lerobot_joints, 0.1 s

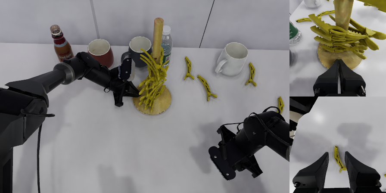R joints 15 80 -40 -1 52 -104, 204 -243 47, 0 0 -100, 86 51 0, 38. L joints -17 131 -94 -54 55 105, 431 29 20, 2 -72 -70, -100 -1 -2, 0. Camera 1 4 695, 53 0 -85, 2 -100 2
{"right_j1.pos": 15.2, "right_j2.pos": 80.3, "right_j3.pos": -39.9, "right_j4.pos": -0.7, "right_j5.pos": 51.8, "right_j6.pos": -104.4, "right_grip.pos": 39, "left_j1.pos": -16.6, "left_j2.pos": 131.0, "left_j3.pos": -93.9, "left_j4.pos": -54.5, "left_j5.pos": 54.5, "left_j6.pos": 104.9, "left_grip.pos": 0}

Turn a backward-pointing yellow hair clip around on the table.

{"right_j1.pos": 13.5, "right_j2.pos": 83.7, "right_j3.pos": -36.1, "right_j4.pos": -0.6, "right_j5.pos": 44.6, "right_j6.pos": -106.1, "right_grip.pos": 32, "left_j1.pos": -16.7, "left_j2.pos": 131.5, "left_j3.pos": -93.6, "left_j4.pos": -53.1, "left_j5.pos": 54.0, "left_j6.pos": 104.4, "left_grip.pos": 0}
